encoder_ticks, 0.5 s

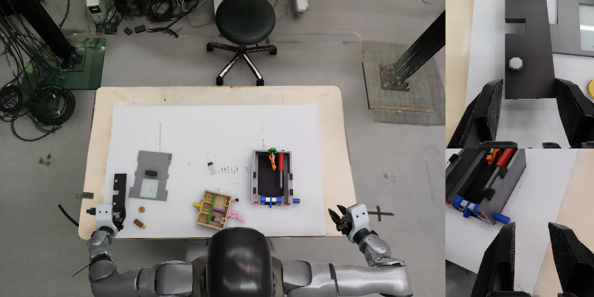R joints 28 -106 49 -3 99 -51 33, 176 -313 162, 72 35 -60, 36 -93 -10, 26. L joints 2 70 -44 39 -82 -19 -27, 198 390 35, 72 -3 -70, -1 -100 2, 42. Camera 65 38 1115, 31 -1 -95, -1 -100 1
2370,839,2609,2014,3180,1467,2427,26,2072,2848,1550,2490,1117,1835,1746,42

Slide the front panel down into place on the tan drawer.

2069,1024,2544,2263,2986,1840,2698,28,2218,2923,1551,2389,1238,1553,1763,0
